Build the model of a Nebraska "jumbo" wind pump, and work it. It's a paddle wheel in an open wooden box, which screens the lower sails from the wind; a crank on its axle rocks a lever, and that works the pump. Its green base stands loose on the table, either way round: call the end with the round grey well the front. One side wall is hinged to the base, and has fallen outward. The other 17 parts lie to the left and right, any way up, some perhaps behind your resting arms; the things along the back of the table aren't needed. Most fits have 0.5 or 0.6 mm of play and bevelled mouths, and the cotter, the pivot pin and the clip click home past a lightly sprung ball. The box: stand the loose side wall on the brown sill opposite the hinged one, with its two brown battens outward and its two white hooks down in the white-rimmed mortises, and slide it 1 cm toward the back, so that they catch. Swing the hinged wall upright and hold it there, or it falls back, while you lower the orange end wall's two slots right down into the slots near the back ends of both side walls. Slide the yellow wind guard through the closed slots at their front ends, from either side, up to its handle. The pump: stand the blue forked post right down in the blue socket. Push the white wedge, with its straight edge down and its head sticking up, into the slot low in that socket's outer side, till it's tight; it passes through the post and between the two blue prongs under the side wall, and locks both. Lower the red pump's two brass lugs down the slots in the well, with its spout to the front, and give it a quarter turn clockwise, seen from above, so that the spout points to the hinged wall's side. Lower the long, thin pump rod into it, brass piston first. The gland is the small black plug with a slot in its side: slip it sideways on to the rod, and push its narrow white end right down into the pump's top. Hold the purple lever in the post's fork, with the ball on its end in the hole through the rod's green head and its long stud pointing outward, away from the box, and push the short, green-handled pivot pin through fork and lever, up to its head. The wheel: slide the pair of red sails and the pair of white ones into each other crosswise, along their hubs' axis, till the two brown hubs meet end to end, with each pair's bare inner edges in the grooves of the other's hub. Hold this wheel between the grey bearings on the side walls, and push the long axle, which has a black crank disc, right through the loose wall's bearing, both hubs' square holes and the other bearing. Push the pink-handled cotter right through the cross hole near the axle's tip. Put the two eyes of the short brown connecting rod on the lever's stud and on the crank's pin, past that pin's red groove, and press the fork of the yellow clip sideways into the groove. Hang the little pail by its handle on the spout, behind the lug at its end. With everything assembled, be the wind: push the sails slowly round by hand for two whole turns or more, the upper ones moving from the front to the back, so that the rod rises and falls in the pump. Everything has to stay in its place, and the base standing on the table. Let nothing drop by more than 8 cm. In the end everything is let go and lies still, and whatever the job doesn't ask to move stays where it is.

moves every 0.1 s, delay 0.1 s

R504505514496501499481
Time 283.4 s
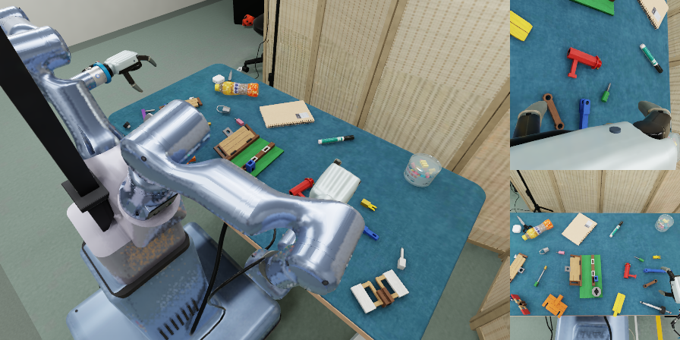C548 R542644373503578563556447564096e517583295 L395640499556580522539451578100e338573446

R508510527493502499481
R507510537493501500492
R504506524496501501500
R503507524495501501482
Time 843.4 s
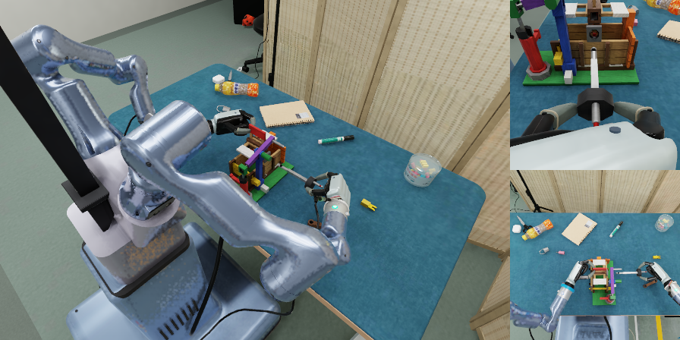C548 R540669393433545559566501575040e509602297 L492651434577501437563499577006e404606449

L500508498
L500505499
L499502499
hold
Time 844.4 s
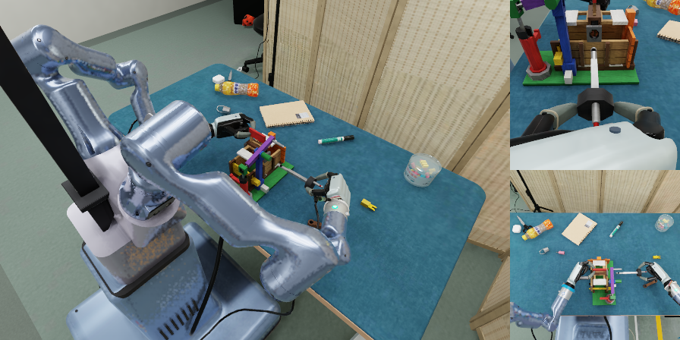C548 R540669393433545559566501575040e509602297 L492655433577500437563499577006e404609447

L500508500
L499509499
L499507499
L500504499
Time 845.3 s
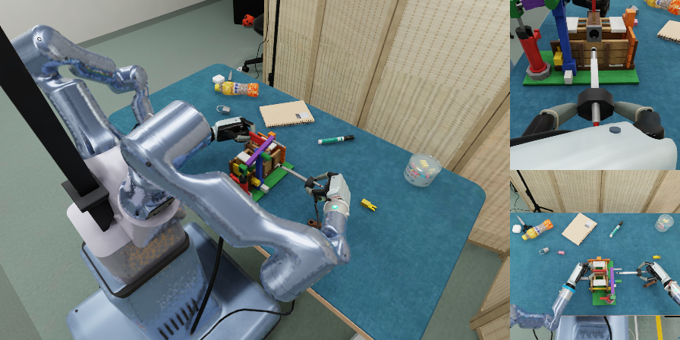C548 R540669393433546559566501575040e511600298 L492658433577501437563499577006e404611445

R500498502e523479521
Re522480525
R501501499499498497490
R504499498499497494490
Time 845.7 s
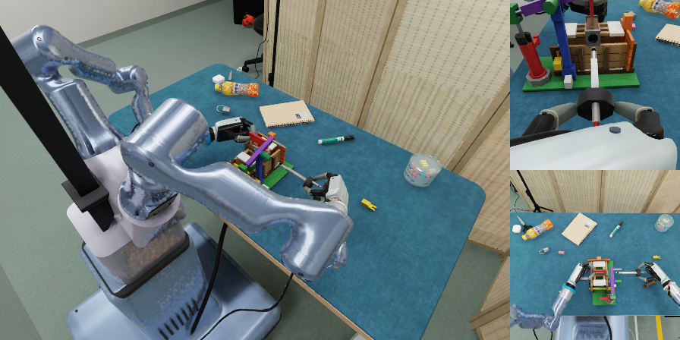C548 R539669393432541561567503574040e516595303 L492658433577501436564499577006e404611445

R505499498499498494490
R503500499499498496490
hold
R502500499
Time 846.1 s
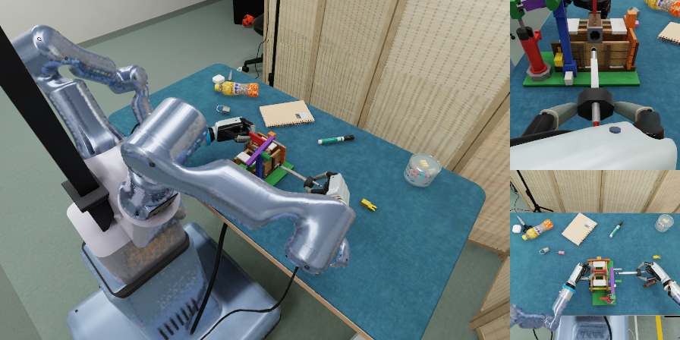C548 R539668394432544559565501576040e517594304 L492658433577501436564499577006e404611445

R502501498
hold
hold
hold
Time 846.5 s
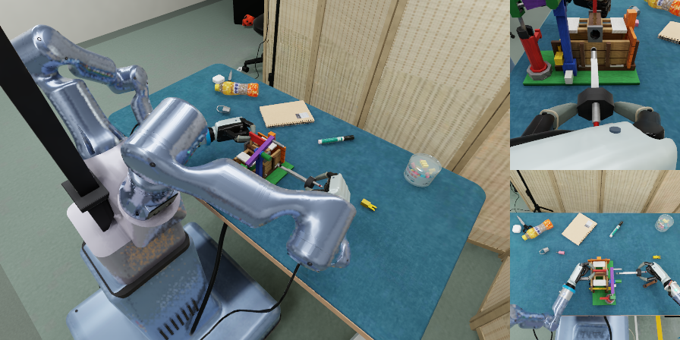C548 R539669393432544559566501575040e518593305 L492658433577501436564499577006e404611445

hold
R496500504
R491500508
R489500510
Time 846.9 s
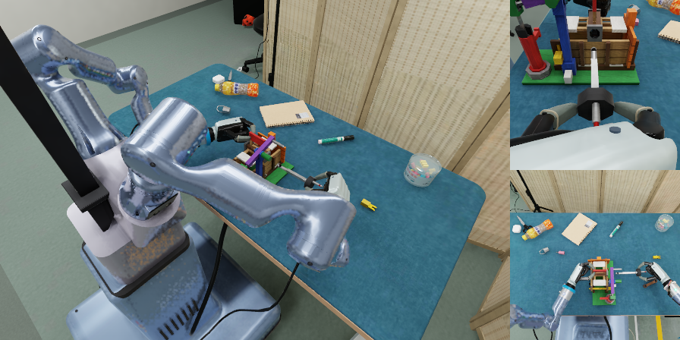C548 R538668395433545558565500576040e518594305 L492658433577501436564499577006e404611445

R492501507501501502490
R493501505
R493501504
R493501505
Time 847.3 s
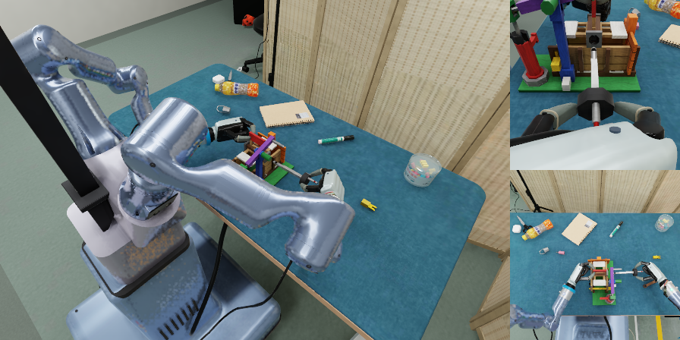C548 R535668397433544559566500575040e517594305 L492658433577501436564499577006e404611445

R493501505
R493501504
R496501502
hold
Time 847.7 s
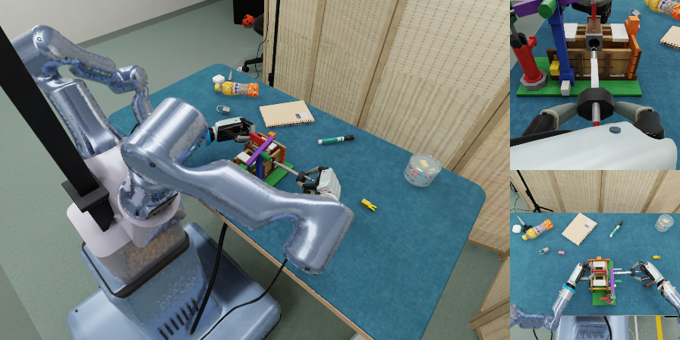C548 R533668399432544559566500575040e517595304 L492658433577501436564499577006e404611445

hold
hold
L500499499
L500499499500499501499
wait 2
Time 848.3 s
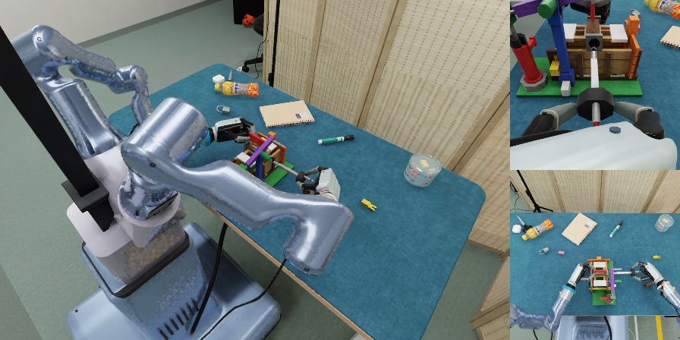C548 R533669399432544559566500575040e517595304 L492658433578501437563500578006e404611445

hold
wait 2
R499499501501501501490
R497498501
R497499500
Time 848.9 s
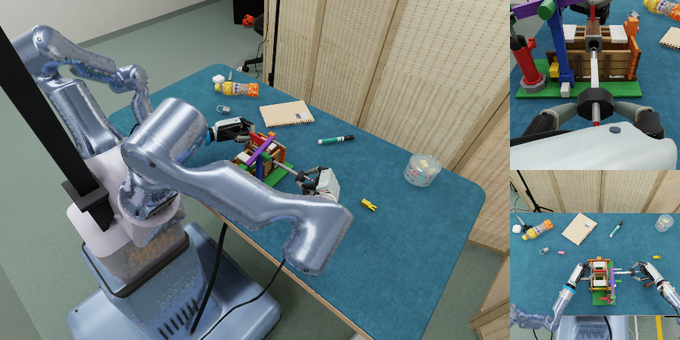C548 R533668399433543560567500575040e517595304 L492658433578501437563500578006e404611445

hold
hold
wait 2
R499500502
R497501504
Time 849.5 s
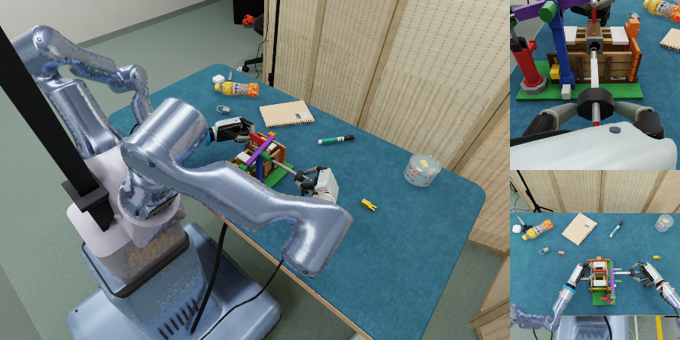C548 R532668399433543560567500575040e516596304 L492658433578501437563500578006e404611445

R495500505
R494501505
R496500503
R498500501
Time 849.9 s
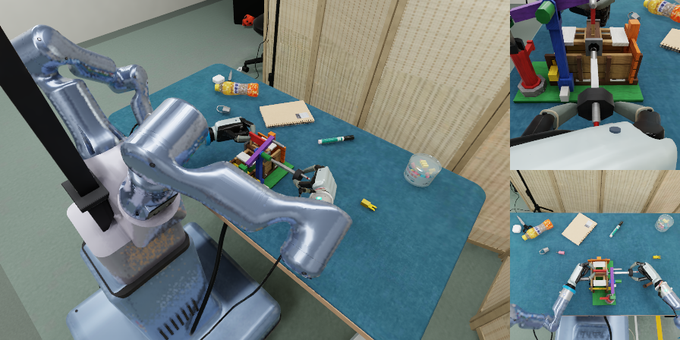C548 R531669401433543560567500575040e516596304 L492658433578501437563500578006e404611445

hold
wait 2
R500500500501500501490
R499501500
hold
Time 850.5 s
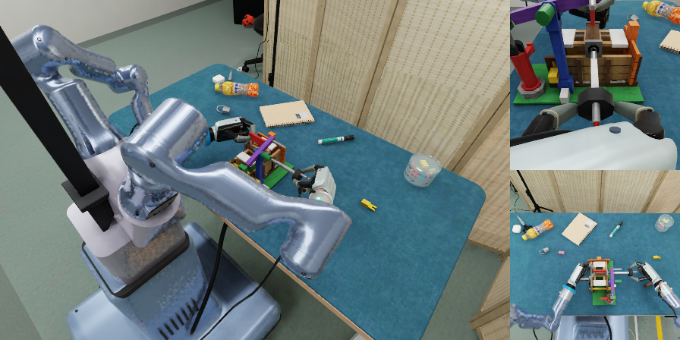C548 R531669401432542561567500574040e516597304 L492658433578501437563500578006e404611445

hold
hold
hold
hold
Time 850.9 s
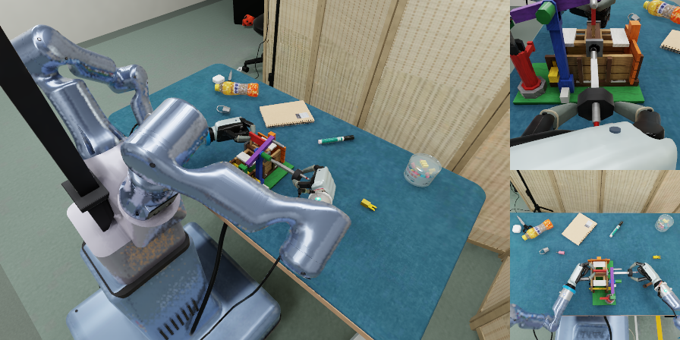C548 R530669401432542561567500575040e516597304 L492658433578501437563500578006e404611445

hold
R501499500499501500490
hold
R502499499
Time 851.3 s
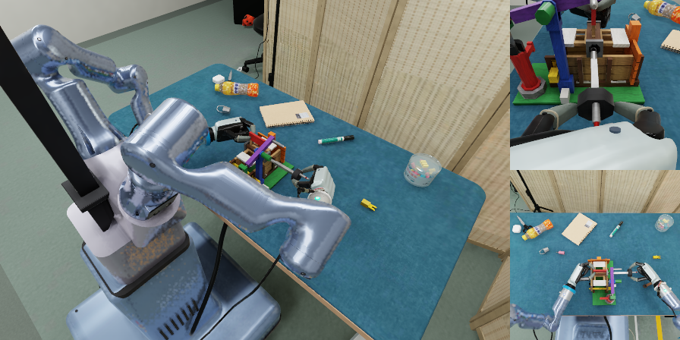C548 R530668401432542561567500574040e516597304 L492658433578501437563500578006e404611445

R502501498
hold
hold
hold
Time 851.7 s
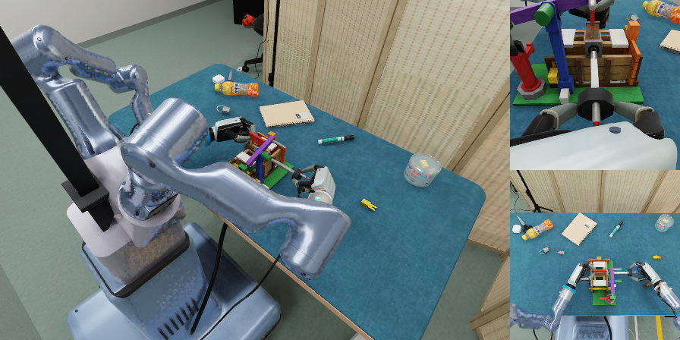C548 R531669401433542561567500574040e516597304 L492658433578501437563500578006e404611445

R498500502
R495500504
R495499504
R495500504
R495500505
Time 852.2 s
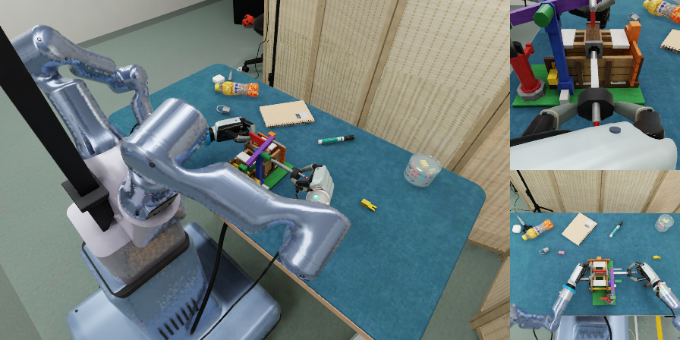C548 R529668402433543561567500574040e515597303 L492658433578501437563500578006e404611445

R494500504
R496500502
hold
hold
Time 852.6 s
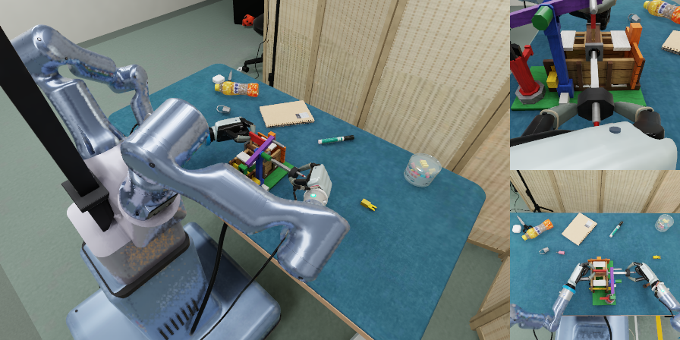C548 R528669403433542561567501574040e514599303 L492658433578501437563500578006e404611445

hold
R494500506504500497490
R489500511507499495490
R485500513508499495490 L500500498
R488500510507500494490
R491499507505500496490
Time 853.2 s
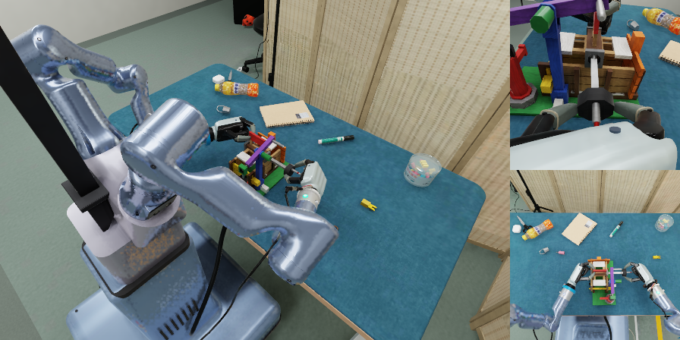C548 R523669407436541565566488574040e511605304 L492658433578501437563500578006e404611445

R494499505
R496499505
R496499504497500503490
R497500502494500506490
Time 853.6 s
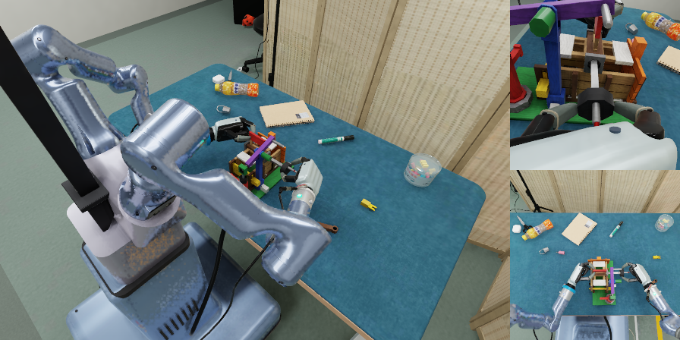C548 R521669409436542565567488574040e510606304 L492658434578501437563499578006e404611445

R498499501493499506490
R499499501493499506490
R499499502493499506490
R498499502493500506490
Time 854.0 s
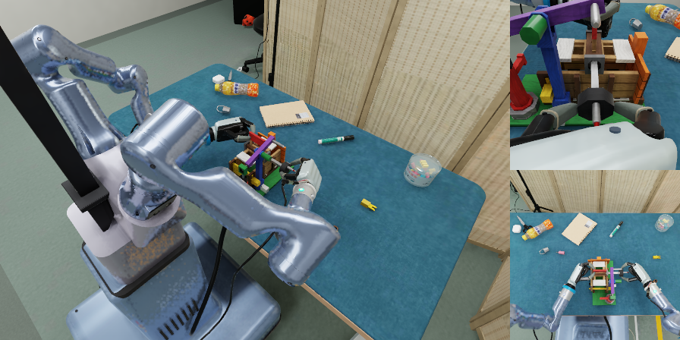C548 R521669409432542560567502574040e513602303 L492658433578501437563499578006e404611445

R499499502493500507490
R499499501493500508490
R499498501499499501490
R499498501505500496490
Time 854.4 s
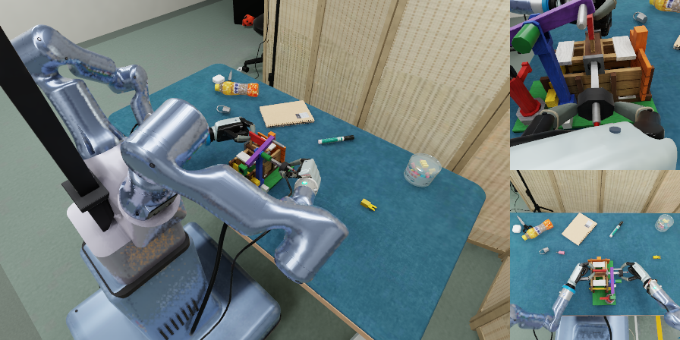C548 R521669409429542557566512574040e514600303 L492658433578501437563500578006e404611445

R499499502507500493490
R499500502507500494490
R497499503505500497490
R496499504
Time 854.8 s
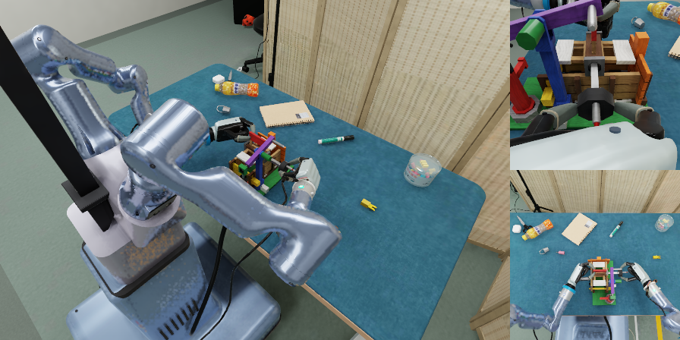C548 R520669410432542560567501575040e512602303 L492658433578501437563499578006e404611445

R495499505
R496499504
R497499503
R498499502
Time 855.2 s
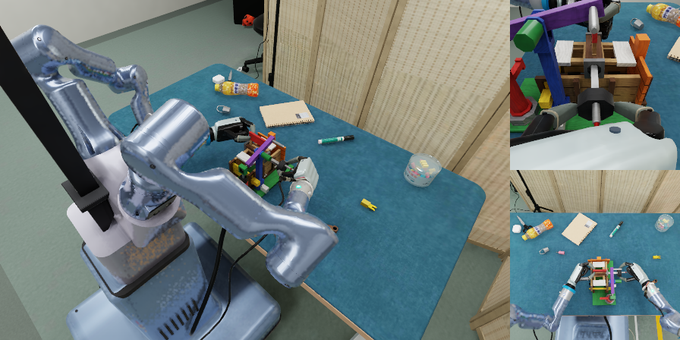C548 R519669411432542561567500574040e511604303 L492658433578501437563500578006e404611445

R499499501
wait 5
R498499503
R495500505
R493500505
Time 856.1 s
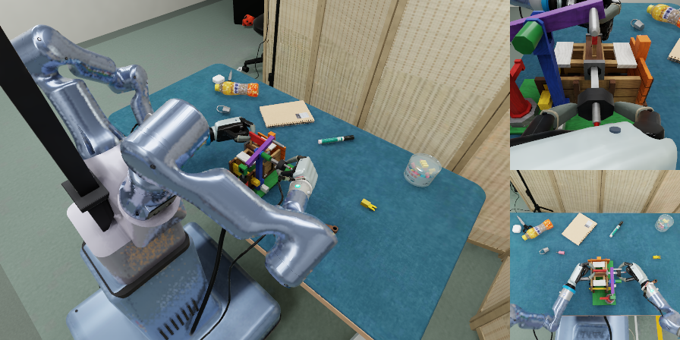C548 R519669412433542561567500574040e511604303 L492658434578501438562499578006e404611445

R493500505 L500500498500500499499
R495500503
R498500501
L499500502
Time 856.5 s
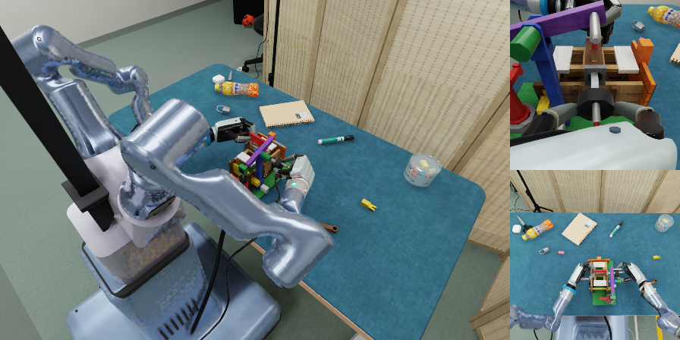C548 R516669413432542561567500575040e510606304 L492658433578501437563499578006e404611444

L499500502
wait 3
R498501502504500497490
R495501504507500493490
R494501504501500498490
R494500504494499505490
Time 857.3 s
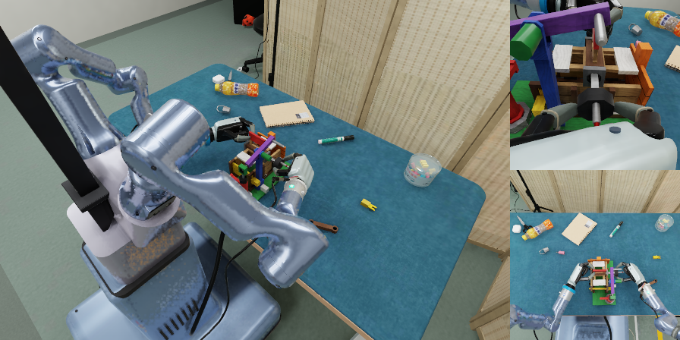C548 R516669414435542563567493574040e509608304 L492658434578500438562499578006e404611444

R494500503491499509490 L501500498
R497500502491500509490
R497500501499500503490
R496500502506500497490
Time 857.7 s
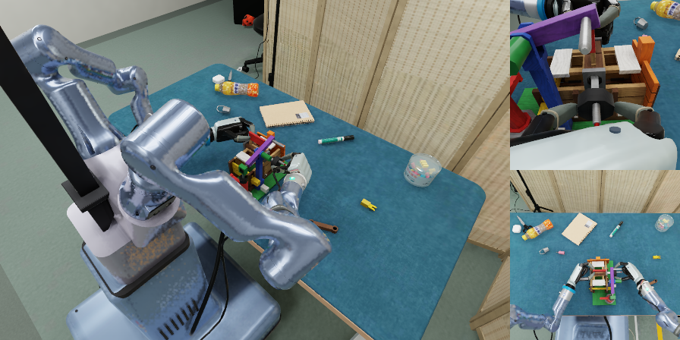C548 R515669415430541559567507574040e508607303 L492658434578500438562499578006e404611444

R494501503505499494490
R494501504
R496501502
R497501501
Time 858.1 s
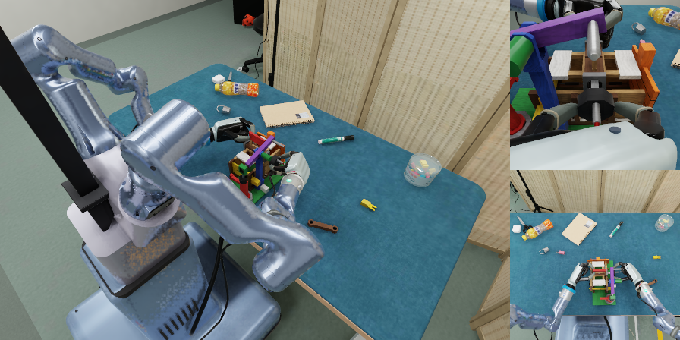C548 R513669416432542561567499575040e506610303 L492658433578500438562499578006e404611444

R498501500
R498501500
R498501500
R498501500
R498501500
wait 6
L500500500500500500518
L500500500500500500518
L500500500500500500511
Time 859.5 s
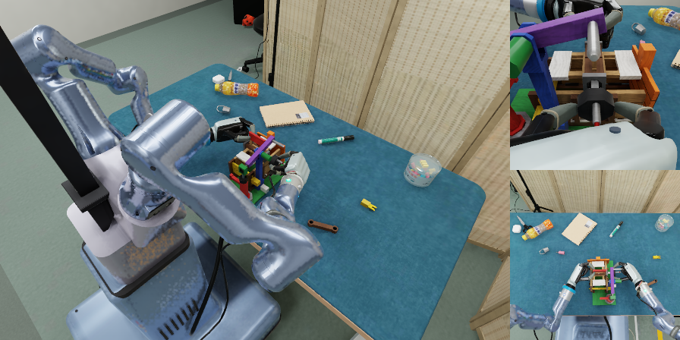C548 R513669416432541561567500575040e506610303 L492657432577500437563499577014e404611444

L499502504
L499502504
L500501503
L500501502
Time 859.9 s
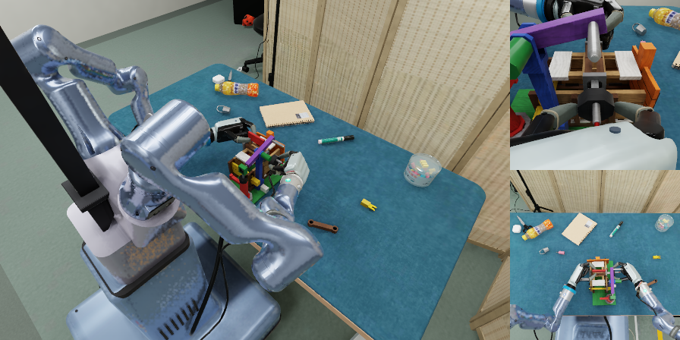C548 R513669416432541561566500575040e506610303 L492658433578500437563499578015e404611445

L495500505
L491500507
L490500509
L494500506
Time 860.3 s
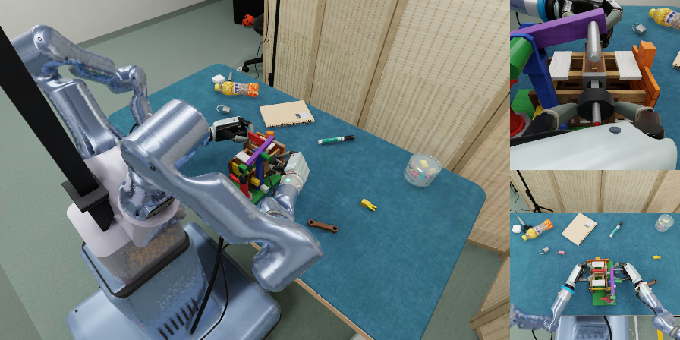C548 R513669416432541561566500575040e506610303 L490658435578500438562499578015e403611445

L495499504
L495499504
L494499505
L494500505
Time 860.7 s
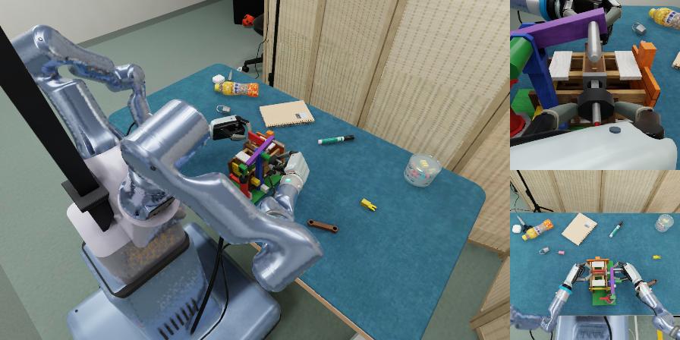C548 R513669416432541561566500575040e506610303 L488658436578501438562499578015e401610446

L493499505
L496499504
L498499502
hold
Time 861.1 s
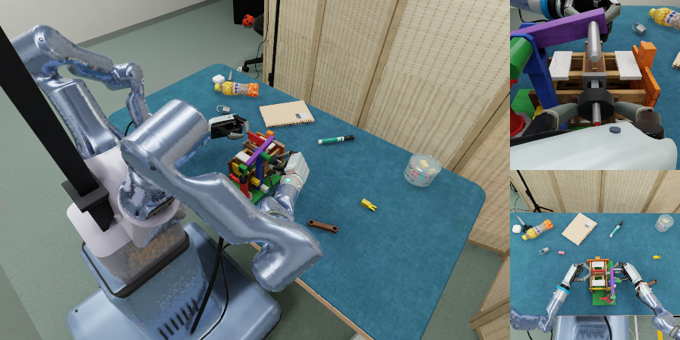C548 R513669416432541561566500575040e506610303 L487658438578501438562499578015e400610448

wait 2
L489505510502501503495
L479511519504501506495
L473514526506500508500
L482509517504500506500
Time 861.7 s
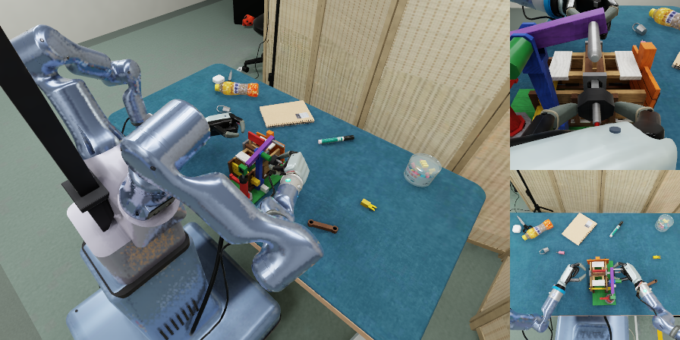C548 R513669416432541561566500575040e506610303 L480661443577509437563500577014e397607450

L485514514506501509500
L483522515510502513500
L488516513507501509500
L502514501508501509489
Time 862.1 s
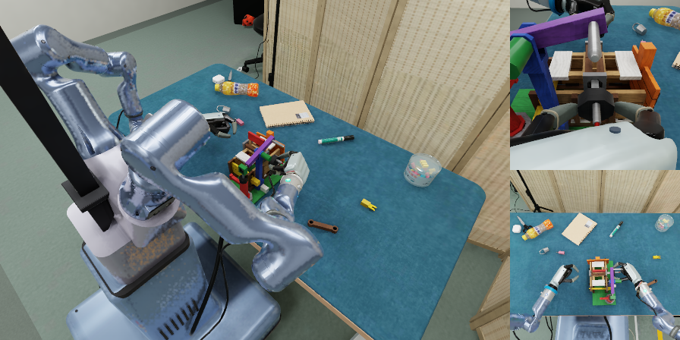C548 R513669416432541561566500575040e506610303 L474668449574528438564500577008e397603453

L512520490511502513489
L519516485509502511500
L520510483505502507500
L518507484504501505500
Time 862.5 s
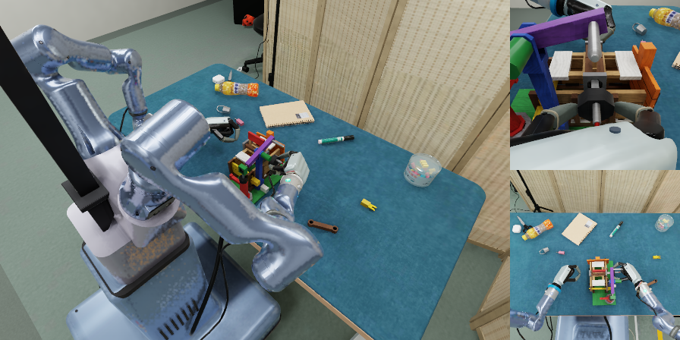C548 R513669416432541561566500575040e506610303 L480675444567545441566500575000e402602452

L515506487503501504500
L513504489502501503500e507502496
L509503492502500503500e503501498
L507501494
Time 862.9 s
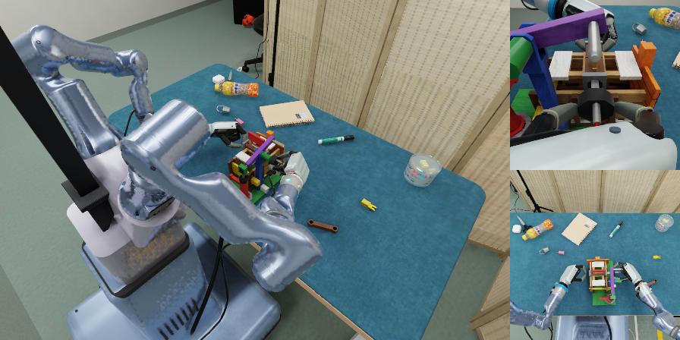C548 R513669416432541561566500575040e506610303 L484676441565551443566500575000e405602451

L506501494
L506500494
L506500494
L507500494
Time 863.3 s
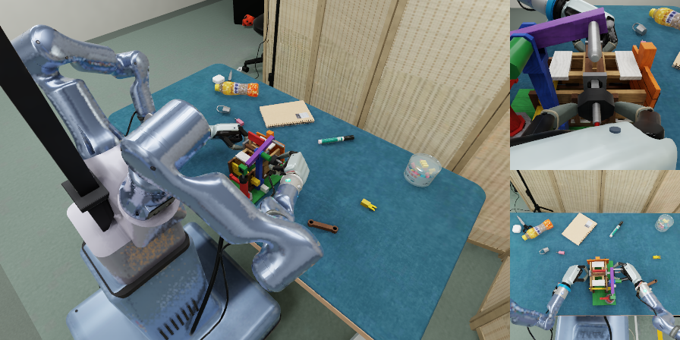C548 R513669416432541561566500575040e506610303 L486676439565551443566500575000e406603450

L507500494
L505500497
L503500498
L502499498
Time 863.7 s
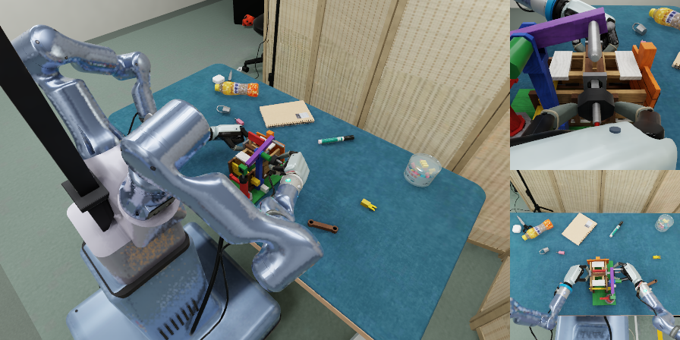C548 R513669416432541561566500575040e506610303 L487677438565551443566500575000e407603450

L502499498
L502499498
L502499498
L502499498
L502499498
L502499498
L501499498
L501499498
L501499498
L501499498
R496500503 L501499498
R493500506 L501499498
R490500508 L501499498
R491500507 L501499498
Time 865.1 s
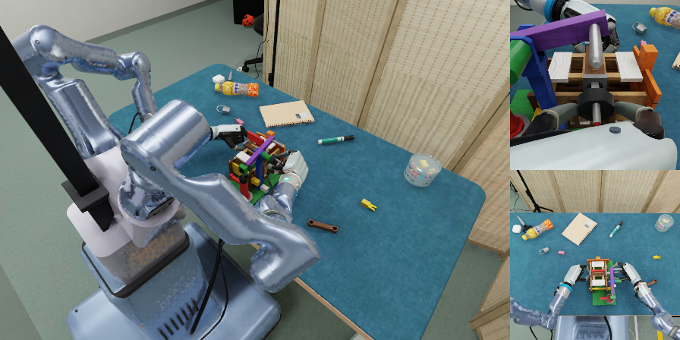C548 R511669418433543560566499575040e505612304 L487677438565551443566500575000e407603449

R492500506 L501500498
R493500506 L501500498
R493500506
R492500506
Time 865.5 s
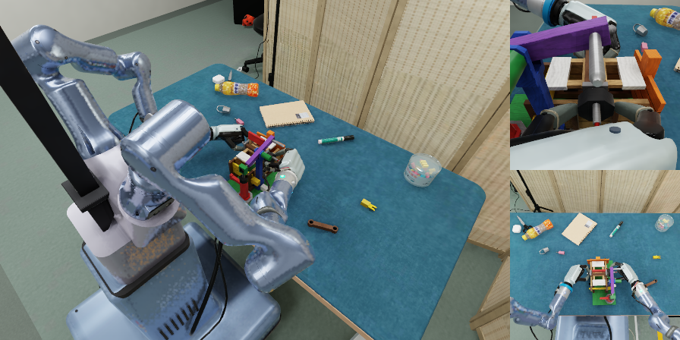C548 R509669420433543561567498575040e503614304 L488676438565551443566500575000e407603449

R492500505 L500500497
R493501503 L500500496
R493501502 L500500495
R493501502 L500500495
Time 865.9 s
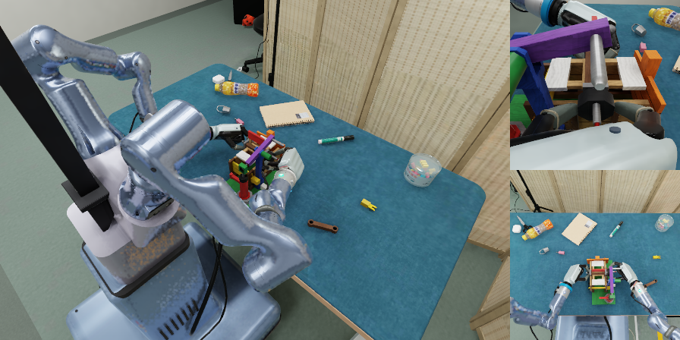C548 R509668421433543561567498574040e502614304 L488676439565551444565500576000e407603449

R493501502 L500500495
R493501502 L500500495
R493501502 L500500495
R493501502 L500500495
R493501502 L500500495
R493501502 L500500495
R493501502 L500500495
R493501502 L500500495
R493501502 L500500495
R493501502 L500500495
R496501500 L500500495
R498501498 L500500495
R501501496 L500500497
R501501498 L500501498
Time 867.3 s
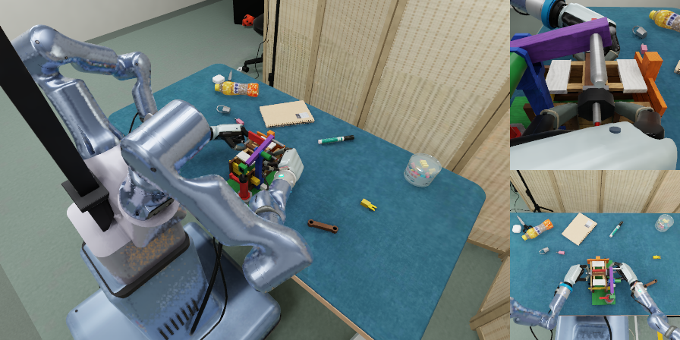C548 R509669420432541561567500575040e503614304 L488676438565550443566500575000e407603449

hold
hold
hold
R500501499500500500518
R500500499500500500518
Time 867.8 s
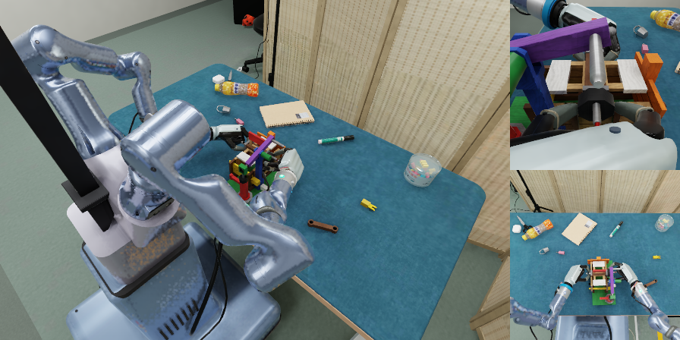C548 R509669420432541561566499575040e503614304 L488676437565550443566500575000e407603449

R500500500500500500516
R501499500500500500505
R502499500
R502499500
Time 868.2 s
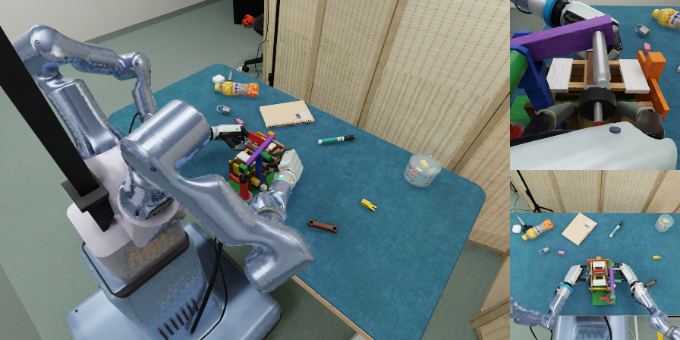C548 R508669420432542560566500575047e503613304 L488676437565550443566500575000e407603449

R502499501
R506496497
R509494494
R509495493
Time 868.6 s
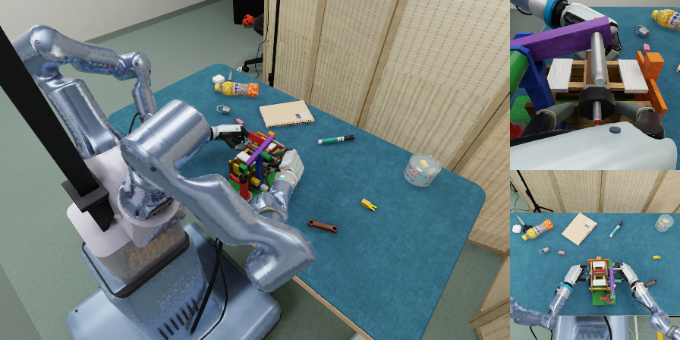C548 R510668418432541560566500575047e504612304 L488676437565550443566500575000e407603449

R505497495
R505497496
R505496496
R507497495
